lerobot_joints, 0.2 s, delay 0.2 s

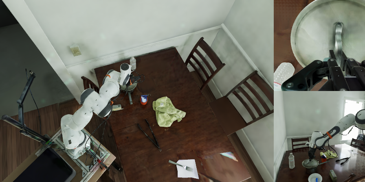R joints -31 38 39 -104 -24 144 -54, 688 72 141, 16 13 -98, -95 29 -12, 14. Camera 60 -588 1692, 34 29 -89, 64 -76 0
{"j1.pos": -30.6, "j2.pos": 38.5, "j3.pos": 38.6, "j4.pos": -103.8, "j5.pos": -24.4, "j6.pos": 144.2, "j7.pos": -54.2, "grip.pos": 15}

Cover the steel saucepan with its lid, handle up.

{"j1.pos": -29.8, "j2.pos": 37.5, "j3.pos": 36.2, "j4.pos": -107.3, "j5.pos": -26.5, "j6.pos": 147.4, "j7.pos": -52.1, "grip.pos": 0}
